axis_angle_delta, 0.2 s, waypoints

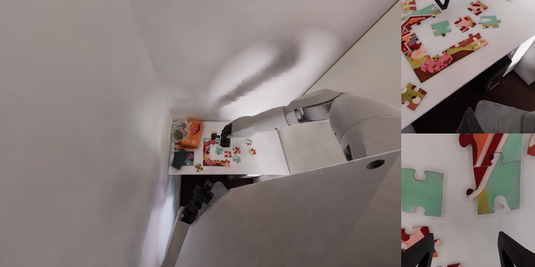R 363 -358 55, 1 1 -100, 67 -74 0, 56. L 201 -66 181, 20 -75 -63, -97 -25 -1, 0. Base. Head -38 65. Camera 183 7 983, 34 -27 -90, -62 -79 0

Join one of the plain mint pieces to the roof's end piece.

right position: -4.0 -0.3 -0.3; rotation: -0.15 0.32 -0.93 3.2
left position: 0.0 0.0 0.0; rotation: -0.17 -0.96 -0.23 0.1
base: 0.0 0.0 0.0
head: 0.0 -0.1
